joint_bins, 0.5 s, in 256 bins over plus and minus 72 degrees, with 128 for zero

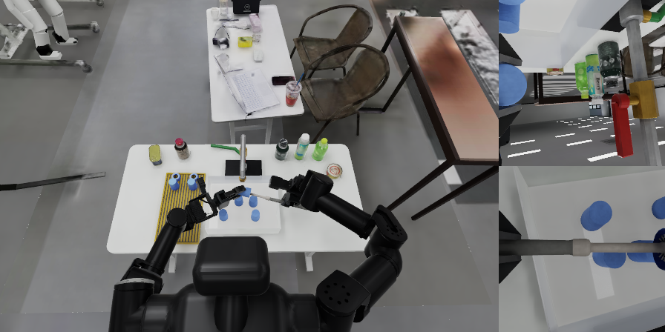R joints -58 -52 76 -103 -19 53 51, 451 -205 125, 5 27 -96, 98 -19 0, 15. L joints -14 18 -23 -78 96 42 -6, 491 -12 154, 49 -86 -13, -3 -17 99, 39. Camera -7 -29 1252, 49 -1 -87, -1 -100 1

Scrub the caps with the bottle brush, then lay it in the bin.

132 114 129 129 129 112 130 0 128 128 128 128 128 128 128 53
